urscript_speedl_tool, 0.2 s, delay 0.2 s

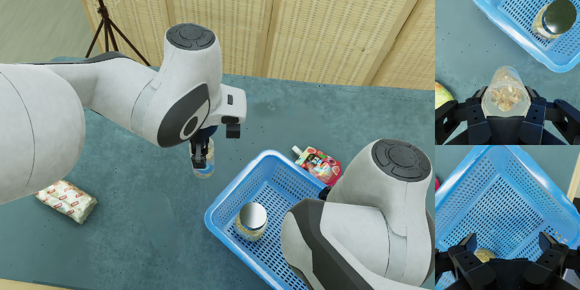R 222 688 198, 0 100 0, 5 0 -100, 85. L -35 653 376, 1 100 0, -3 0 -100, 50. Camera 857, 0 86 52, 100 0 0

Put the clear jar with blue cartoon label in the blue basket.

speedl(in_tool([0.226, 0.127, -0.030, 0.00, 0.00, 0.00]), a=5) # right
rq_move(1) # right
speedl(in_tool([0.260, 0.068, -0.050, 0.00, -0.02, -0.11]), a=5) # left
rq_move(224) # left
